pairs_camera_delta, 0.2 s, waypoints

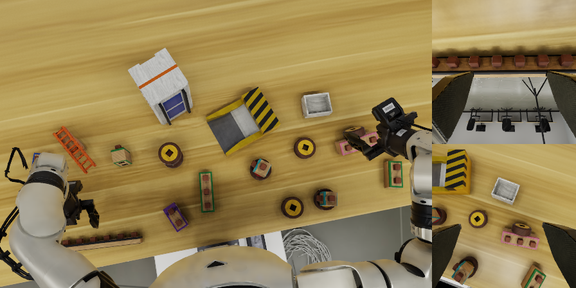R 297 -38 721, -29 -32 90, 86 -50 10, 80. L -307 187 812, 5 64 76, 99 -10 2, 71. Camera 894, 0 -20 -98

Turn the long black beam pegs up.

R: position x=+0 y=+0 z=+0 rotation rx=+0.0 ry=+0.0 rz=+0.1 | L: position x=+0 y=+7 z=+5 rotation rx=-0.5 ry=-0.1 rz=+0.0 grip=-16
